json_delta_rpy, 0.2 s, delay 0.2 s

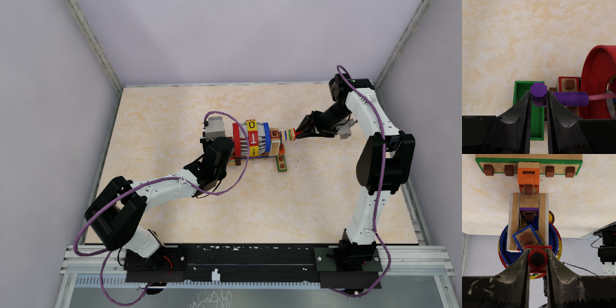R 381 -177 155, -2 47 -88, -99 -10 -3, 17. L 365 113 151, 95 10 -28, 10 -99 0, 16. Camera -157 25 959, 50 4 -87, 1 -100 -4

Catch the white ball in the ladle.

{"right": {"position": {"x": 14.4, "y": 0.5, "z": 0.9}, "rotation": {"roll": 0.2, "pitch": -0.3, "yaw": 0.0}, "grip": 0.04}, "left": {"grip": 0.01}}
